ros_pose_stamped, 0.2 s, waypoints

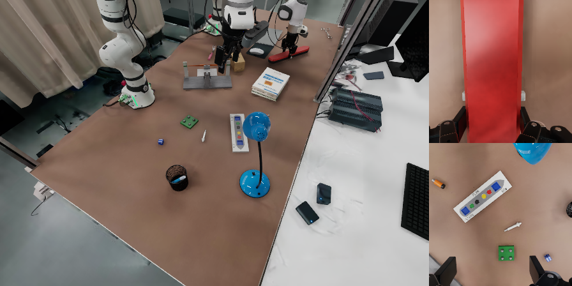R 586 -549 428, -8 0 -100, -13 -99 1, 89. L 662 369 35, 1 0 -100, 82 -58 1, 65. Camera 856 -1152 849, -28 52 -81, 88 47 -1
right_pose: {position: {x: 0.5865, y: -0.5491, z: 0.4284}, orientation: {x: 0.997, y: -0.065, z: -0.043, w: 0.000}}
right_gripper: {position: 0.0886}
left_pose: {position: {x: 0.6623, y: 0.3690, z: 0.0348}, orientation: {x: 0.887, y: 0.461, z: 0.006, w: 0.005}}
left_gripper: {position: 0.0648}

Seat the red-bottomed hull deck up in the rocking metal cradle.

left_pose: {position: {x: 0.6567, y: 0.3692, z: 0.0675}, orientation: {x: 0.888, y: 0.461, z: 0.001, w: 0.001}}
left_gripper: {position: 0.0248}
